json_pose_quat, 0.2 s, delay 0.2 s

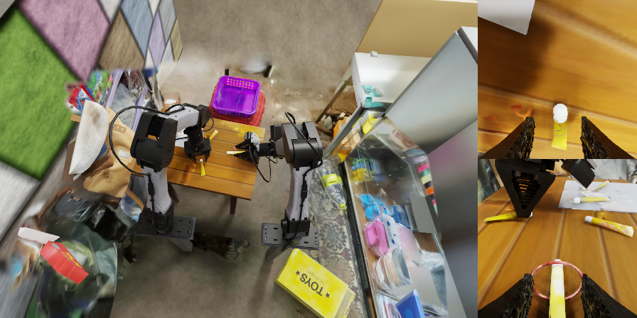R 334 -10 16, 0 97 -25, 100 -1 -4, 41. L 276 139 15, -25 -7 -97, 26 -97 0, 40. Camera -189 -34 949, 46 1 -89, 8 -100 2
{"right": {"position": [0.334, -0.010, 0.016], "rotation": [0.441, -0.570, -0.548, -0.425], "gripper": 0.041}, "left": {"position": [0.276, 0.139, 0.015], "rotation": [0.017, 0.983, 0.128, -0.129], "gripper": 0.040}}

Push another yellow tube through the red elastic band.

{"right": {"position": [0.341, -0.011, 0.023], "rotation": [0.433, -0.565, -0.551, -0.435], "gripper": 0.034}, "left": {"position": [0.278, 0.139, 0.007], "rotation": [0.018, 0.982, 0.138, -0.125]}}
